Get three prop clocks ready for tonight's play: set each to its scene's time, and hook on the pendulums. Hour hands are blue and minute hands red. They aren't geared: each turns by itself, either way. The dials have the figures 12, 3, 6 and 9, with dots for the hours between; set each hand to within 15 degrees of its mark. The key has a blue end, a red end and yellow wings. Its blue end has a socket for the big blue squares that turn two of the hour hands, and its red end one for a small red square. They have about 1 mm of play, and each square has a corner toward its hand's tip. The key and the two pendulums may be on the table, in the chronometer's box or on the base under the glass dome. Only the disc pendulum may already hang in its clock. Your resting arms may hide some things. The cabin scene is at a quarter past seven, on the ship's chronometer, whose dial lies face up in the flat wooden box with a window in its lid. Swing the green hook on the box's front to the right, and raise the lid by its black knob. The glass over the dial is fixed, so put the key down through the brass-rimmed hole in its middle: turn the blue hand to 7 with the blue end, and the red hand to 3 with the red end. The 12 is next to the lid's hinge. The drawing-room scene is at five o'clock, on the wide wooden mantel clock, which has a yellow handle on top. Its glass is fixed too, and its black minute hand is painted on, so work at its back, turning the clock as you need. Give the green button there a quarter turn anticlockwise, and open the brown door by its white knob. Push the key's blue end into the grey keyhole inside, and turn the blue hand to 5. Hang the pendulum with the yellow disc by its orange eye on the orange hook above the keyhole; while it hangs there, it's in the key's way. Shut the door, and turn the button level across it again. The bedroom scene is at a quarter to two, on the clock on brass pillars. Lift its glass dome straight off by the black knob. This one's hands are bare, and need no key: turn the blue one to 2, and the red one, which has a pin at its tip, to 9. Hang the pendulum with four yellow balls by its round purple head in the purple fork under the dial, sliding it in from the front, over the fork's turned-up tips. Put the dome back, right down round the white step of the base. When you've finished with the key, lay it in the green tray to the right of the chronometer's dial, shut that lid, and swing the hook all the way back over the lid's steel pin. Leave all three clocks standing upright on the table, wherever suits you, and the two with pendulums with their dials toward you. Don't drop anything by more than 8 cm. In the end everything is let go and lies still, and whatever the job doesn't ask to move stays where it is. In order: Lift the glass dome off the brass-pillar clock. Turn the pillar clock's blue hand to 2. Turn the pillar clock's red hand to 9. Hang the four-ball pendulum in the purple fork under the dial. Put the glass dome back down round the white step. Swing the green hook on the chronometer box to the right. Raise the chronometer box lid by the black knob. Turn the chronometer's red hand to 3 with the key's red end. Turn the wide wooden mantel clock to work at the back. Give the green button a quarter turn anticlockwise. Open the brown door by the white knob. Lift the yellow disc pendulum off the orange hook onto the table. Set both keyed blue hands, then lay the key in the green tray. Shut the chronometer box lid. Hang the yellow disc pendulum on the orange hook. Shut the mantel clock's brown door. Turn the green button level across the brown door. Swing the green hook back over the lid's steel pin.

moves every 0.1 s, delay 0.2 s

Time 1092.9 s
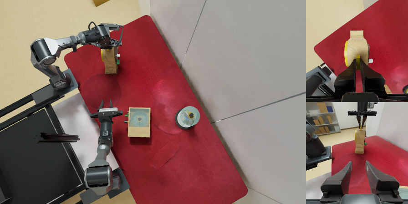C581 R439812302494538592600499507036 L440809374496599513600504500009

L495487504503470497492
L494488504503470497492
L494488504503470497492
L494488504503470497492
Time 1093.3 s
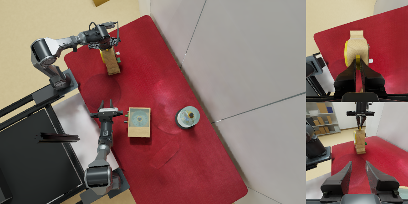C581 R439812302494537593600499507036 L438809374491599512595505532009

L494489503502470498492
L493490502502470498492
L493491503502474498492
L494492502502479498492
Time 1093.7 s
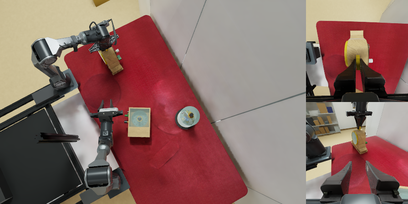C581 R439812302494537593600499507036 L436809374488599511584504554009

L496494502501486498492
L498496503501491497492
L498498503501494498492
L499500502501495498492
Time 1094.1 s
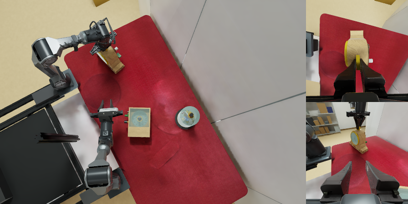C581 R439812302494537593600499507036 L435809374487599510574503567009

L499502502502495498492
L499504501502495498492
L497505500501495498492
L497506501502495497492
L498505501501495498492
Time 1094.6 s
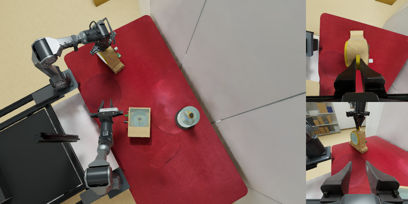C581 R439812302494538593600499507036 L435809374487599510573503568009

L499504501501495498492
L499504501501495498492
L499504501501495498492
L500504501501495498492
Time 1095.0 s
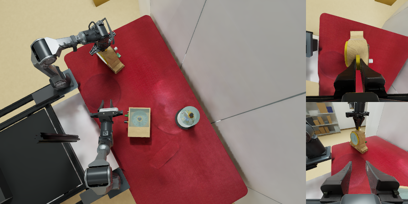C581 R439812302494538592600499507036 L434810374487599510573502568009

L500504500501495498492
L500503500501495498492
L501503500501496498492
L501503501500496498492
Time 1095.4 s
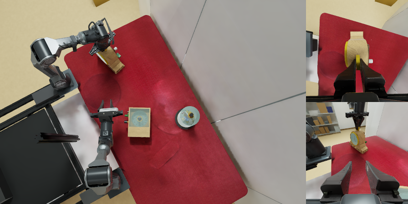C581 R439812302494538592600499507036 L434810374487599511573502569009

L501503501500496499492
R514496497499504500500 L500501500501497498514
R529491494498508500500 L500499500501498498509
R539488491496510501500 L499498500501498498506
R542486488496511501500 L498496499500499499516
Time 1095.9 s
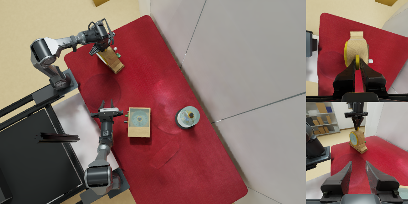C581 R441812302496538592600499504036 L434810374488599511572501569015

R541486486496511501500 L497496499500500499516
R539486485496511501500 L496496498500500499508
R538486482496511501500 L496496499
R537486480496511501500 L496497499
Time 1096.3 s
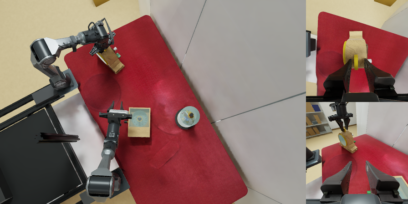C581 R457807298510542590599501489036 L434810374489599511573500569033

R537486478496511501500 L497497499
R535486476496511501500 L497490497501504500500
R534487473496511501500 L497482495502510501500
R533487472496511502500 L497477494502514502500
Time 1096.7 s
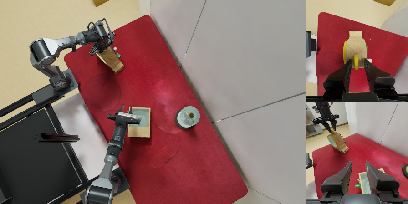C581 R470803292521546586597501476036 L434809374490599512573499568033

R532488470496512502500 L498480491502515502500
R530488468496512502500 L499485488502515502500
R528488467495511501500 L500490486501515501500
R526488464495512502500 L501495484500516501500
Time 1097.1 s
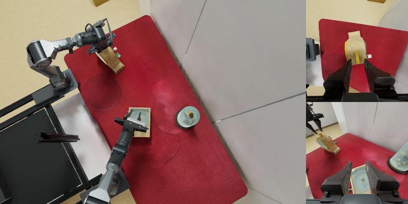C581 R480800284531549582593503463036 L435805372491598515583499556033

R523489462495512502500 L501499482500516501500
R522489462496512502500 L501501481500516500500
R519490460496512501500 L502502481500516499500
R517490458496512502500 L503502481500516499500
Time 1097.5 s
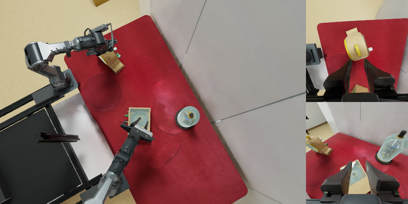C581 R490796271542554573586503449036 L436803365493598517592500538033

R515491457495512502500 L503502481500516499500
R511492456495512502500 L504502481500516499500
R508492455495512502500 L505503482500516499500
R506492455496513503500 L505503482500515499500
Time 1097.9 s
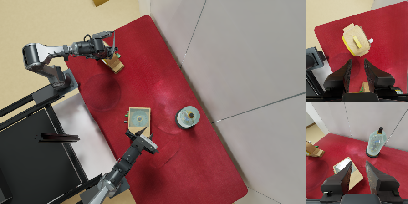C581 R495793259550557565578504438036 L437804360497598517597499522033

R503494454496514503500 L508505482499515500500
R499495453496514503500 L510507482499516500500
R497496453495514503500 L511508483499516500500
R494496453495514503500 L511510482499516501500
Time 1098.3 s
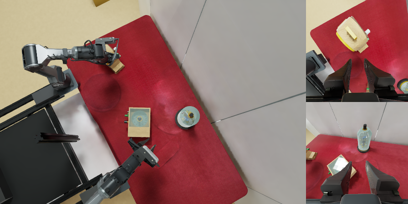C581 R498790245557561555567504426036 L439805354501598518600499504033

R492497453495514504500 L511510481499516502500
R490497454496514504500 L510510480499515502500
R492498470497509503500 L511511477499518501500
R493499486498503501500 L513511474499520500500
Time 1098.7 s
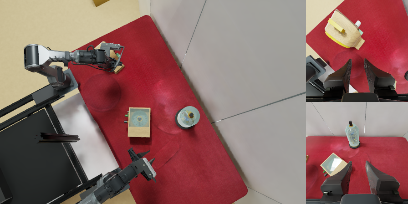C581 R497789230563565542553503415036 L443808348504598517599499485033

R496500496 L514512470499523501496
R497500498 L513513469499523501500
R497500498 L511513467499523501500
R497500499 L510512467499523500500
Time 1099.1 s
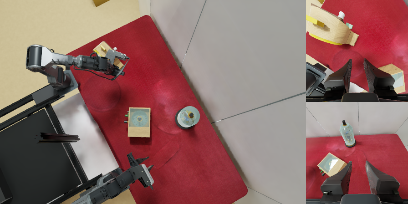C581 R496788225565566538548503412036 L448811339508598516591499458030

R498500498 L509513466499524501500
L507514466499524501500
L505514465500523501500
L504513464500523501500
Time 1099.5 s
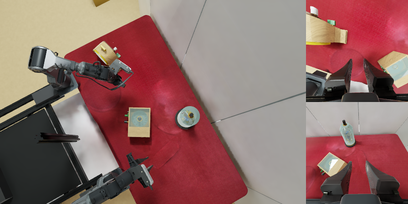C581 R495788224565566538549502413036 L451814329512598513578499437030

L502513464500523501500
L501513464500523501500
L501512464499523500500
L501512463499523500500
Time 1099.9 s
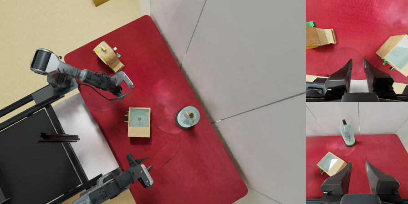C581 R495788224565566538549502413036 L453817318515598510558500418030

L505513461499523499500
L509514459499522499500
L510510468499515499500
L510509468499514499495
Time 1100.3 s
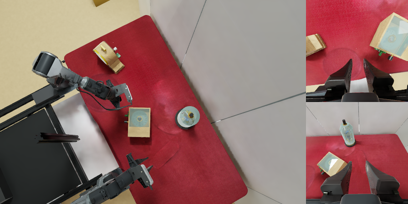C581 R495788224565566538549502413036 L454822304517598505530500404030

L508508469499514499495
L507509468499514498500
L505506478499509499500
L504505481498507499500
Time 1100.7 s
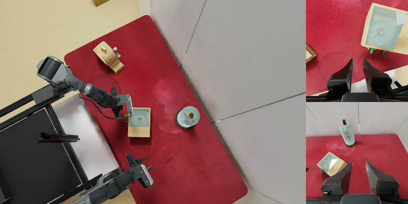C581 R495788224565566538549502413036 L456824296519598503515500401026

L504504483498506499500
L504504483499506499500
L503504484499506499500
L503504486499504500500
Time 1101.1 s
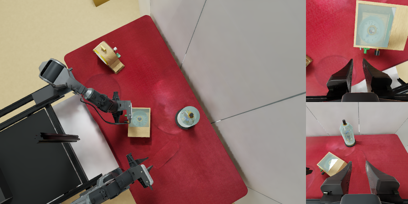C581 R495788224565566538549502413036 L457826289520598500504499400026

L503503488499504500500
L503503488499504500500
L503503488499503499500
L503503489498503499500
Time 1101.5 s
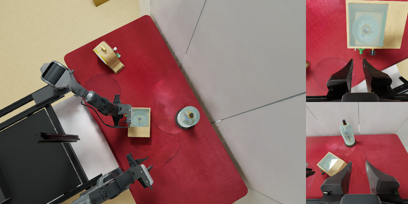C581 R495788224565566538549502413036 L457827286520598499498500400026

L503502492
L502501495
L501500496
L501500496
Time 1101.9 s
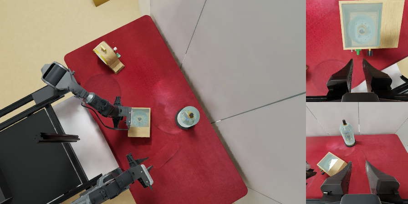C581 R495788224565566538549502413036 L458828284521598498494500400026

L501500497
L501500498
hold
hold
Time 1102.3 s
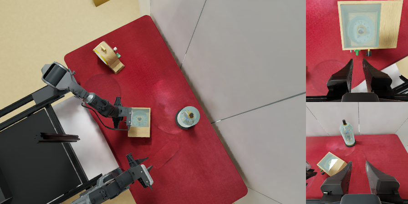C581 R495788224565566538549502413036 L458828283521598497495498400026

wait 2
L502509501
L504516502501499500500
L504515502
L503515504
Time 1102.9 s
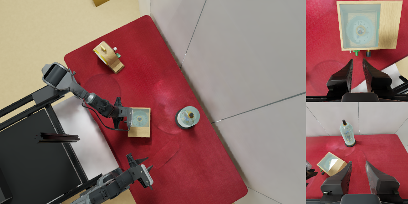C581 R495788224565566538549502413036 L458829283521598497495498400026

L503514504
L503514504
L502513504500499500500
L501512505
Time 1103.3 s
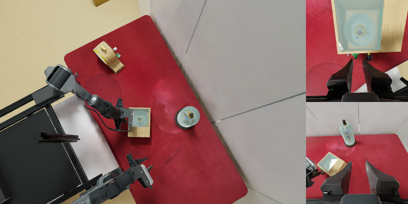C581 R495788224565566538549502413036 L459834282521598497495498400026

L501510506
L500510506
L500511506500499501500
L500510506
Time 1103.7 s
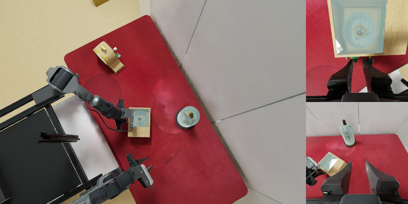C581 R495788224565566538549502413036 L461837282521598496495497400026

L499507505
L498504505
L497503505
L497503505
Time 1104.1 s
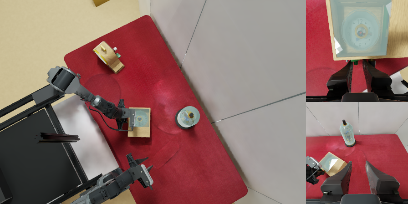C581 R495788224565566538549502413036 L461839282522598495496496400026

L497503505
L498502504
L499501502
hold
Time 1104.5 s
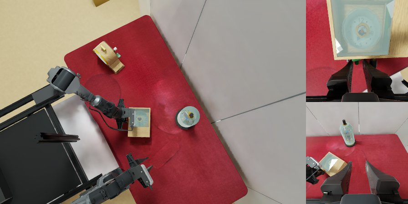C581 R495788224565566538549502413036 L461840283521598496496497400026

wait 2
L500500501
L500499501
L500499501500500500495
L500499500500500500495
L500499500500500500492
L500499500500500500492
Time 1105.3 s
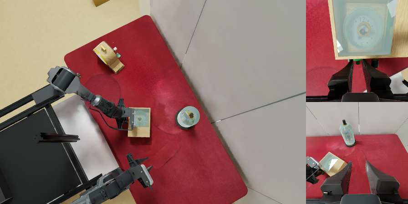C581 R495788224565566538549502413036 L460840283521598496496497400022

L500499501500500500492
L500499500500500500494
L500499500500500500495
L500499500500500500495
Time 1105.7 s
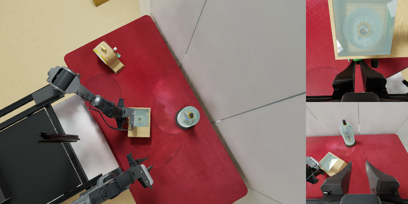C581 R495788224565566538549502413036 L460840283521598496496497400011

L500499500500500500495
L500499500500500500495
L500499500500500500506
hold
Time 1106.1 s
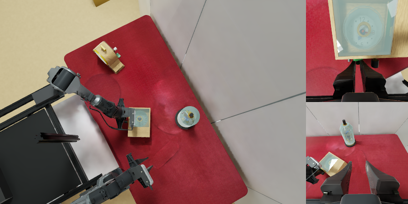C581 R495788224565566538549502413036 L460840283521598496496497400011

hold
hold
L501496500494500500500
L502493500489500499500
L502493501485500499500
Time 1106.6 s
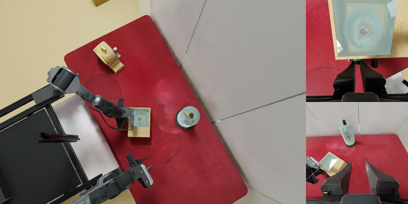C581 R495788224565566538549502413036 L460840283520598496496496400011

L502493501484500499500
L502493502484500499500
L502493502484500499500
L501494502483500500500
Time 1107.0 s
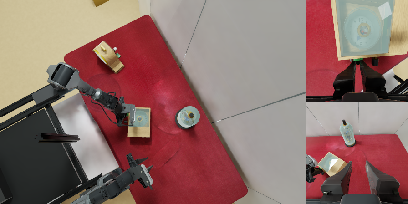C581 R495788224565566538549502413036 L460839284520596480496481402011

L500494501483500500500
L499496501484500500500
L500498501484500501500
L500498502484500501500
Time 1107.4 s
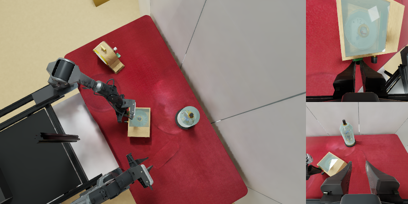C581 R495788224565566538549502413036 L460838285519590461496461408011

L501497502483500501500
L500498502488500500500
L500499503493500500500
hold
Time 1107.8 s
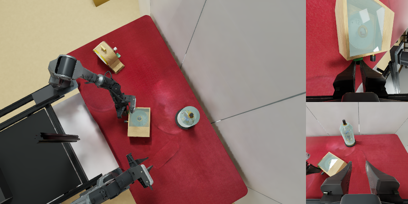C581 R495788224565566538549502413036 L460837285519583448496448415011

hold
hold
hold
hold
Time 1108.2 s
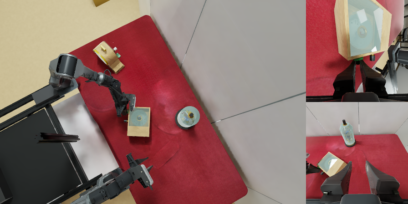C581 R495788224565566538549502413036 L460837286519582445495445417011

hold
hold
hold
L500501499500500501514
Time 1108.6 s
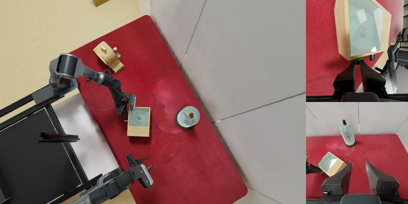C581 R495788224565566538549502413036 L460837286519581445495445417011

L499502498500500501512
L499502498500500500506
L499502498
L496490507502502499500
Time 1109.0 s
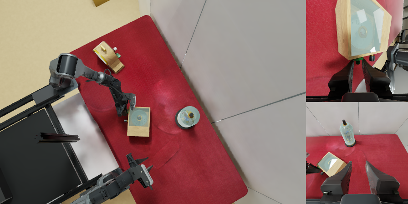C581 R495788224565566538549502413036 L460837286519581444498443418022

L493477516502503498500
L489474517508504498500
L485479513514507498500
L481487507520508498504
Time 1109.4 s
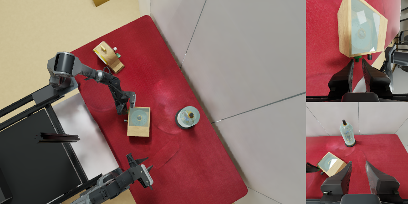C581 R495788224565566538549502413036 L460832289520581444499443418022

L480491504523508496500
L484490503524507492505
L488489504523507488500
L487490504521507485500
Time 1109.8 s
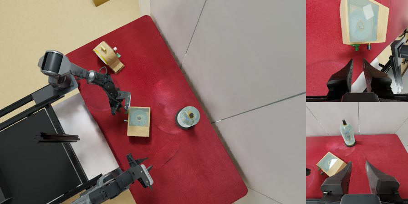C581 R495788224565566538549502413036 L452827291516591462492462408027

L486490503520507483500
L485488502514508480506
L485485500508509477506
L487484498503510477506
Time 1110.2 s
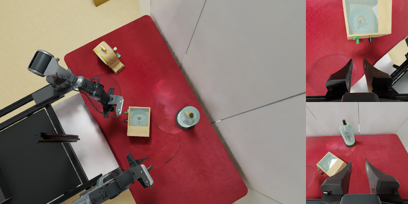C581 R495788224565566538549502413036 L446824293527595482484486402031

L489485495501510479500
L492487493500510482500
L495490492500508487500
L496491492500508489500
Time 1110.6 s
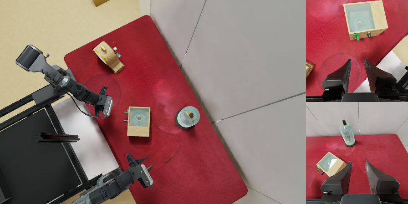C581 R495788224565566538549502413036 L441821294542589484476494403036

L495492492500507490500
L494492493500508490500
L493493492500508491500
L492493492500508491500
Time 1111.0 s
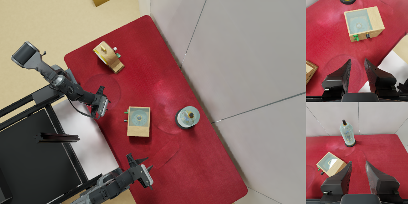C581 R495788224565566538549502413036 L439819295552584484473499404036

L492494492499508492500
L495495493500507494500
L497497494500506496500
L498498493500505498500
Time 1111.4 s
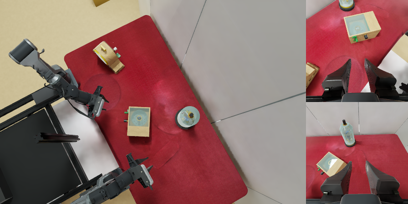C581 R495788224565566538549502413036 L437817295557580482470501405036

L498498493500505499500
L497498493500505499500
L498498493500506499500
L498498494500504499500
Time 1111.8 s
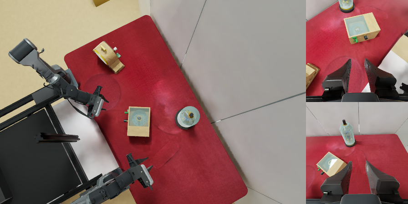C581 R495788224565566538549502413036 L437817294558580482469501405036

L499499496500503499500
L499500497
hold
hold
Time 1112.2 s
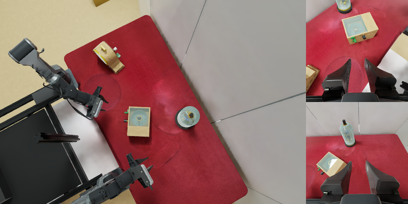C581 R495788224565566538549502413036 L437817293558579481466502406036

hold
hold
hold
hold
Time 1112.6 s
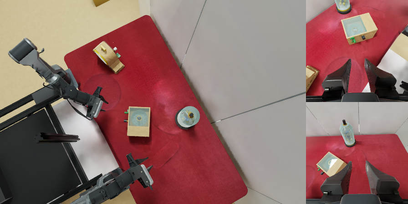C581 R495788224565566538549502413036 L437817293558579480465502406036

hold
hold
hold
hold
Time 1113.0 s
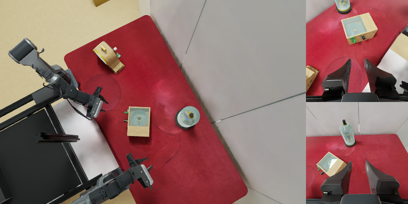C581 R495788224565566538549502413036 L437817293558579480465502406036

hold
hold
hold
hold
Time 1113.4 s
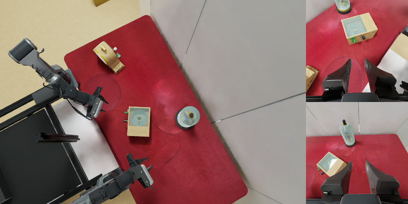C581 R495788224565566538549502413036 L437817293558579480465502406036

hold
